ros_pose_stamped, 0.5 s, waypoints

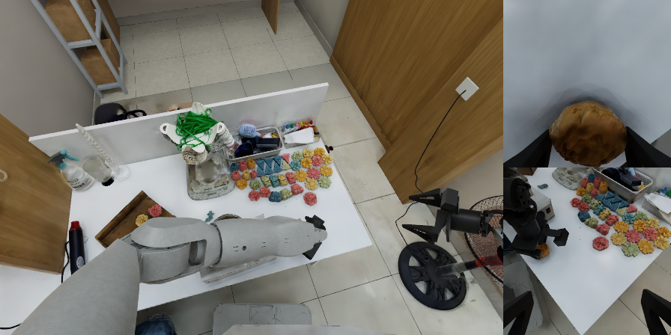R 395 -386 295, 39 73 -56, 88 -47 1, 89. L 360 -120 20, 1 0 -100, -61 -79 0, 59. Base. Head 0 60. Camera 160 59 956, 50 0 -87, 0 -100 0
right_pose: {position: {x: 0.3950, y: -0.3857, z: 0.2946}, orientation: {x: -0.757, y: -0.458, z: -0.401, w: 0.238}}
right_gripper: {position: 0.0891}
left_pose: {position: {x: 0.3600, y: -0.1199, z: 0.0204}, orientation: {x: -0.946, y: 0.324, z: -0.005, w: 0.000}}
left_gripper: {position: 0.0587}
base: {forward: 0.0000, left: 0.0000, turn_left: 0.000}
head: {pan: 0.000, tilt: 1.052}

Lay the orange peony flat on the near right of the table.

right_pose: {position: {x: 0.3951, y: -0.3857, z: 0.2948}, orientation: {x: -0.757, y: -0.458, z: -0.401, w: 0.238}}
left_pose: {position: {x: 0.3575, y: -0.1210, z: 0.0195}, orientation: {x: -0.946, y: 0.325, z: -0.002, w: -0.002}}
left_gripper: {position: 0.0522}
